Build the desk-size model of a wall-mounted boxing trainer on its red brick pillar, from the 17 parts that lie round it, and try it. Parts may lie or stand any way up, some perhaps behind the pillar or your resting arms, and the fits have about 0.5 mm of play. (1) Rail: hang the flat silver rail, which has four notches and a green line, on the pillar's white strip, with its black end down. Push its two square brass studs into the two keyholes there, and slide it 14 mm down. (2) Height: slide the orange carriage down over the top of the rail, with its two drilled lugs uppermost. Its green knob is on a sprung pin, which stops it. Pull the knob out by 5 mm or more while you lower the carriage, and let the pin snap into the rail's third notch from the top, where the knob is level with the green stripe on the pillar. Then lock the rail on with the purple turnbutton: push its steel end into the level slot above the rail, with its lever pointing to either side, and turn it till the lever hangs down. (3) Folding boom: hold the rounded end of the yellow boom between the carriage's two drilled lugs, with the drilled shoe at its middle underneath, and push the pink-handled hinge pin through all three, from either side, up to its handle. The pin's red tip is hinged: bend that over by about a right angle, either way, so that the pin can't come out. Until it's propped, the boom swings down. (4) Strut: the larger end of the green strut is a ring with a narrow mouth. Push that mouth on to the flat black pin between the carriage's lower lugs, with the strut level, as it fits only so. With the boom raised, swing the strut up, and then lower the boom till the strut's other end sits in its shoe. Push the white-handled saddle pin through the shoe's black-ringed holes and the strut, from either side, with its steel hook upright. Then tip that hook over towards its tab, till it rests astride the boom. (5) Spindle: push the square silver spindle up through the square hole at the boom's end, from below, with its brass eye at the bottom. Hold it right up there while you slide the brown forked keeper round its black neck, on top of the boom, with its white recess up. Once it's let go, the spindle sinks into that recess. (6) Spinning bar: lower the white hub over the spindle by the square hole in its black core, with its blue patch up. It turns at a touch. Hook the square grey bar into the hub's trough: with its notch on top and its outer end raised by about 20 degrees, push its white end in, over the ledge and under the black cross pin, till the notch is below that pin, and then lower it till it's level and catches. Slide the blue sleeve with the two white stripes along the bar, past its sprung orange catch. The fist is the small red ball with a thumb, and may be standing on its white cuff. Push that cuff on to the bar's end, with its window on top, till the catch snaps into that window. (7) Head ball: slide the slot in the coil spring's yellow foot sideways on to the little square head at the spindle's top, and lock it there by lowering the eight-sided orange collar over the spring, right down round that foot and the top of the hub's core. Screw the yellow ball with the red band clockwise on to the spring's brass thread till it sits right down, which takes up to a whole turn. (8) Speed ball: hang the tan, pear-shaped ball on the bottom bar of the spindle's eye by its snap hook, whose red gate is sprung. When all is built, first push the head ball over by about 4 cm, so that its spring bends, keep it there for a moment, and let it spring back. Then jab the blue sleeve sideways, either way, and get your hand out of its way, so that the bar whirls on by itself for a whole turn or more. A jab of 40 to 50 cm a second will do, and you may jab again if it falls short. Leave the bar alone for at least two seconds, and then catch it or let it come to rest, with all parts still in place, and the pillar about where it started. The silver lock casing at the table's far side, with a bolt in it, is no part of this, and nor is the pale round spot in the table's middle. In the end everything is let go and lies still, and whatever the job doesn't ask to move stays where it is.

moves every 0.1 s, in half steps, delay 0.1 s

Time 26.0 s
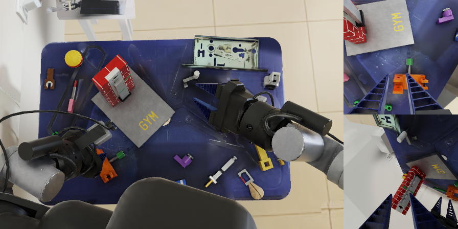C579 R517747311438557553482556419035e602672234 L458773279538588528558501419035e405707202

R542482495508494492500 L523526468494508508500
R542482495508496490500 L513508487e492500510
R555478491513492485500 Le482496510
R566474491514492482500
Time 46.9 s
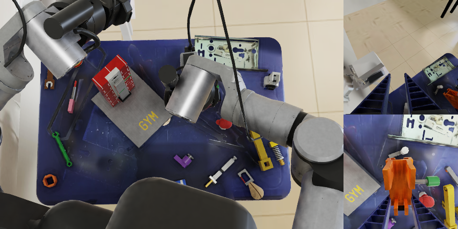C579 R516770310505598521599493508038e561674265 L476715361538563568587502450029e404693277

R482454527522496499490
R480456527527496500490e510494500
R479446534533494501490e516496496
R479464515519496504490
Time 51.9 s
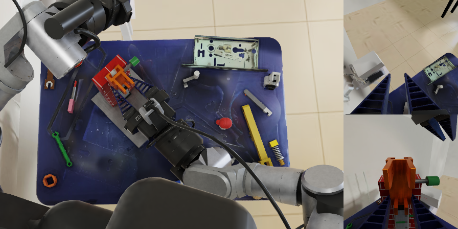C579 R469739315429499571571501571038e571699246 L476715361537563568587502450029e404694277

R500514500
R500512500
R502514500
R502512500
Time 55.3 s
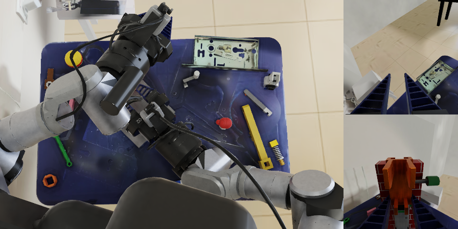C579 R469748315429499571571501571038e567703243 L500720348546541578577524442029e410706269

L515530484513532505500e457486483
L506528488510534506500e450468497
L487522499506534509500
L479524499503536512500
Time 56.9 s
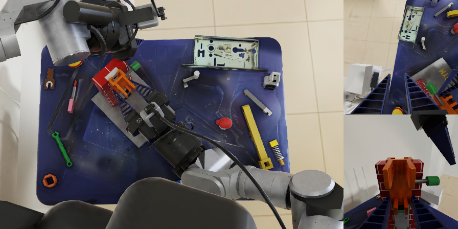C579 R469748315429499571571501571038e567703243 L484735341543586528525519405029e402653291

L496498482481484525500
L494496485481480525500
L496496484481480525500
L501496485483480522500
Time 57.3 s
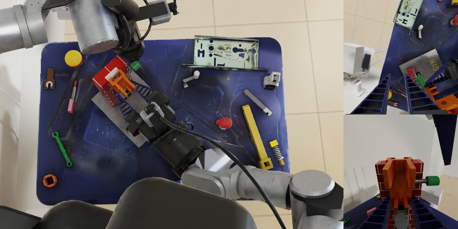C579 R469748315429499571571501571038e567703243 L482735337522596519535510407029e412651296

L500496484483478522500
L500494482481478523500
L500494484480476521500e565514514
L500496484480474521500e566516512
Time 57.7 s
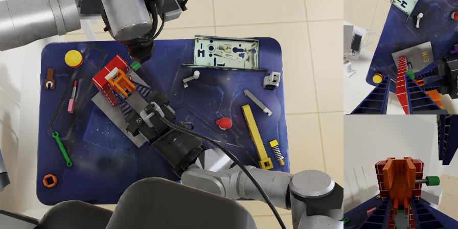C579 R469748315429499571571501571038e567703243 L481734333502600506549504413029e426651300

L506496482482476519500
L505496487485482516500
L502496489489484513500
L501498496495490507500
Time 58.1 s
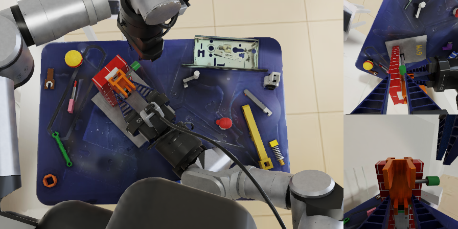C579 R469748315429499571571501571038e567703243 L481733329489599492561501421029e438653302

L503498495495492505500
L502498489492490508500
L504498489490488510500
L504498491490486510500e544494496
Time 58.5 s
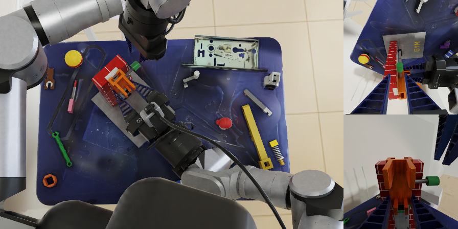C579 R469748315429499571571501571038e567703243 L481733327484598486567500426029e443654301

L503498495495492505500e526490496
L497498505
hold
hold
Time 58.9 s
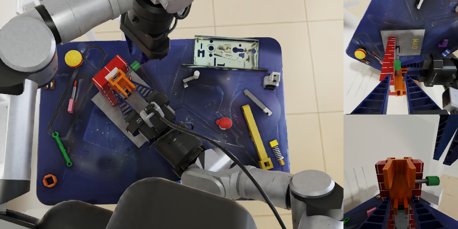C579 R469748315429499571571501571038e567703243 L481732326482597482570500429029e448653301

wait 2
L500512498
L497522497
L492528494
L493526495
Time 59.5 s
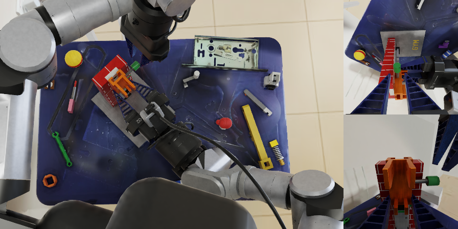C579 R469748315429499571571501571038e567703243 L481735325482597482570500429029e447654301

L495522495
L495518497
L497510497e502492500
L498508498e502490500
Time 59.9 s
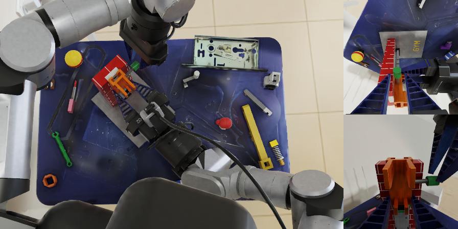C579 R469748315429499571571501571038e567703243 L480739324482597482571500429029e446656301

L496508501
L498512498
L497512497
L497512497
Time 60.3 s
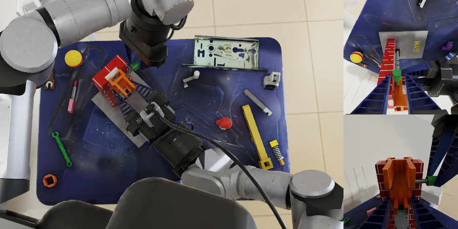C579 R469748315429499571571501571038e567703243 L480741324482597482570500429029e446655301

L498506498
hold
hold
hold
L498502500500498500471
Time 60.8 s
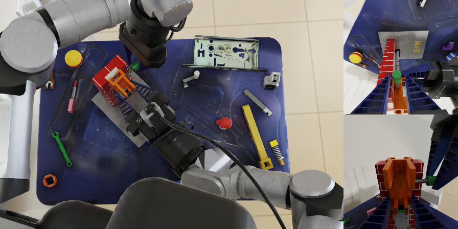C579 R469748315429499571571501571038e567703243 L480742324482597482570500429029e446656301

L500502500500498500471
L500500500500500500485
L500500500500500500485
L500500500500500500485
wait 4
L502500502
L503500503
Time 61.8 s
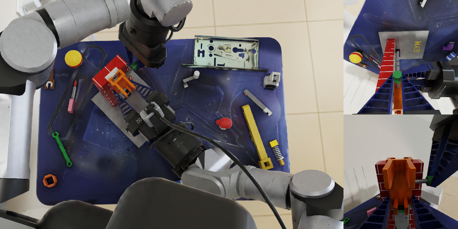C579 R469748315429499571571501571038e567703243 L480742324482597482571500429016e446656301

L508500506
L510500510
L510500510
L506500507
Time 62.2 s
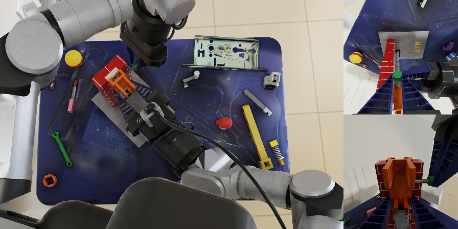C579 R469748315429499571571501571038e567703243 L480742325481596481571500429016e448657301

L505500503
L505498503
L503498503
L503498503
L503498503
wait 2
R500506500 L502506502
R500512500 L500512500
R500518500 L500520500
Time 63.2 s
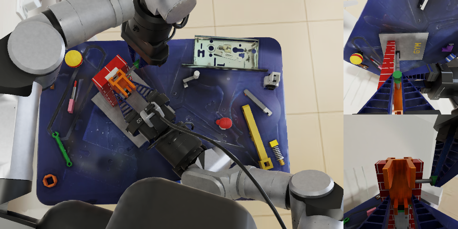C579 R469748315429499571571501571038e566704243 L481743325482597482571500429016e449657301

R500522500 L500522500
R500522500 L500522500
R500516500 L500516500
R500518500e489514488 L500516500
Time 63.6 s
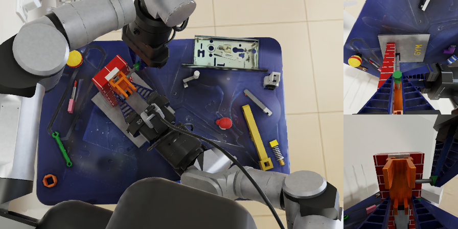C579 R469752315429499571571501571038e564705243 L481746325482597482571500429016e450659301

R500520500e487516487 L500520500
R500522500 L500522500
R500516500 L500516500
R500518500 L500518500
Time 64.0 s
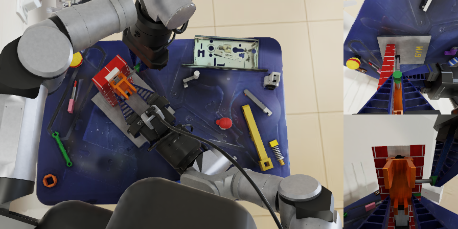C579 R469755315429499571571501571038e562707241 L481750325482597482571500429016e450661300

R500520500 L500520500
R500522500 L500522500
R500516500 L500516500
R500514500e489512488 L500514500
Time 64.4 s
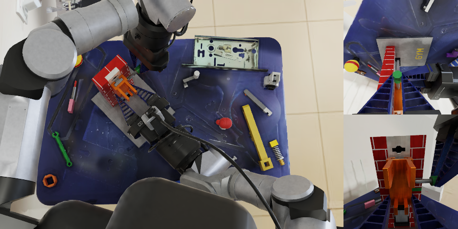C579 R469759315429499571571501571038e559708241 L481753325482597482571500429016e451663300

R500514500e489512486 L500514500
R500514502 L500516500
R500514500 L500514500
R500514500 L500514500
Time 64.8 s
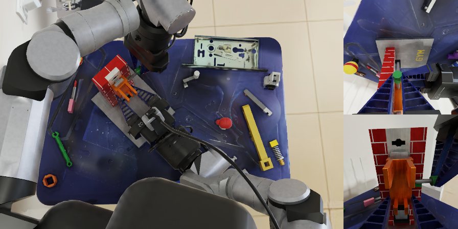C579 R469761315429499571571501571038e557710239 L481756325482597482571500429016e452665299

R500512500 L500512500
R500506500 L500508500
L500504500
hold
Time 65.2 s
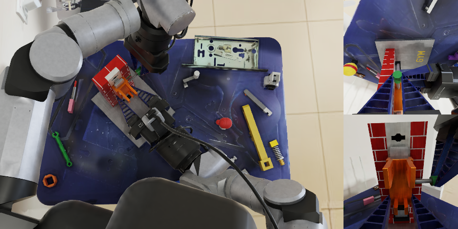C579 R469763315429499571571501571038e556710239 L481757325482597482571500429016e452666299

hold
L500502500500500500514
L500502500500500500513
L500502498500500500510
L499502494
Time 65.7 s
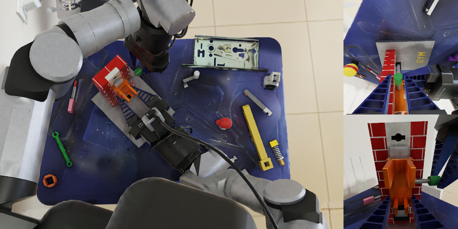C579 R469763315429499571571501571038e556710239 L481757326482597483571500429027e452666299

L497502497
hold
R500502500
R500504500
R500504500
R500500500
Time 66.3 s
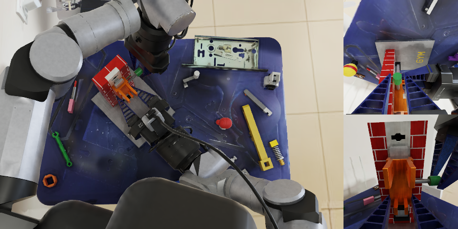C579 R469763315429499571571501571038e556710239 L481757325482597482571500429027e452666299

hold
hold
hold
R500500500
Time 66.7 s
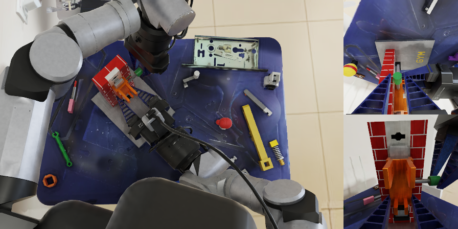C579 R469763315429499571571501571038e556710239 L481757325482597482571500429027e452666299

R500502500
R500504500
R500504500
R500506500
R500506500
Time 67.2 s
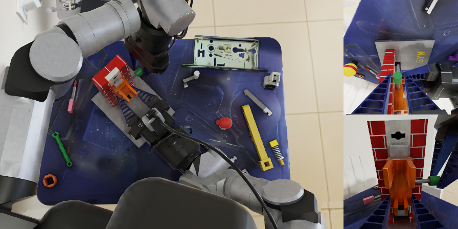C579 R469763315429499571571501571038e555710239 L481757325482597482571500429027e452666299

R500508500
R500506500
R500500500
R500500500
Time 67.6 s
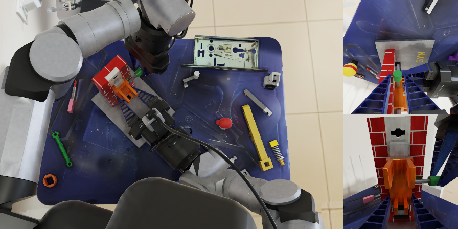C579 R469764315429499571571501571038e554710239 L481757325482597482571500429027e452666299

hold
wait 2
R500502500
R500504500
R500504500
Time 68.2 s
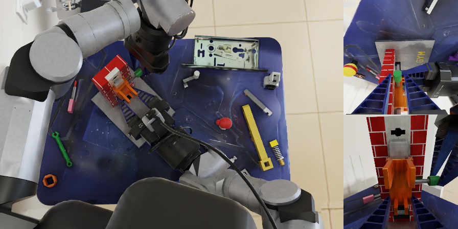C579 R469764315429499571571501571038e554710239 L481757325482597482571500429027e452666299

R500504500
R500506500
R500506500
R500500500
